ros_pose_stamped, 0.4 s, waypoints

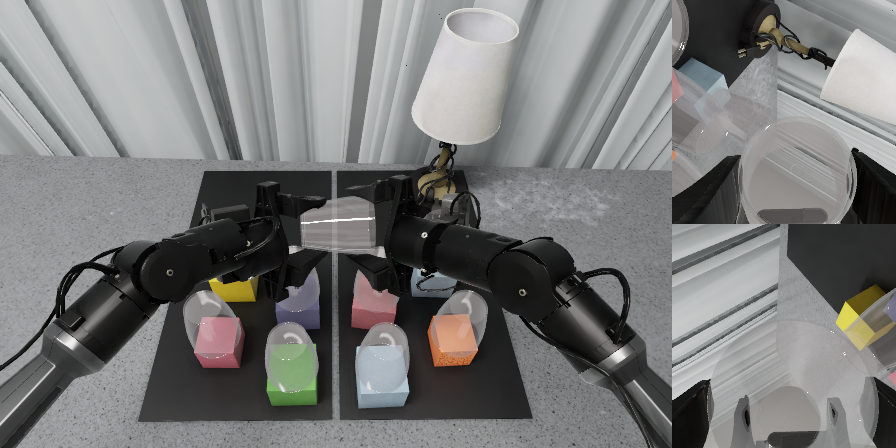R 333 -21 264, 60 68 -42, -54 -4 -84, 84. L 329 35 262, 65 -67 -37, 53 5 85, 63. Camera -22 4 699, 63 1 -77, 1 -100 0
right_pose: {position: {x: 0.3331, y: -0.0212, z: 0.2638}, orientation: {x: -0.716, y: 0.442, z: -0.089, w: 0.533}}
right_gripper: {position: 0.0839}
left_pose: {position: {x: 0.3292, y: 0.0348, z: 0.2620}, orientation: {x: 0.683, y: 0.466, z: 0.096, w: 0.554}}
left_gripper: {position: 0.0632}

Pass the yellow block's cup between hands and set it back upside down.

right_pose: {position: {x: 0.2984, y: -0.0982, z: 0.2815}, orientation: {x: -0.696, y: 0.465, z: -0.129, w: 0.532}}
right_gripper: {position: 0.0998}
left_pose: {position: {x: 0.3404, y: 0.0482, z: 0.2676}, orientation: {x: 0.731, y: 0.408, z: 0.153, w: 0.525}}
left_gripper: {position: 0.0572}
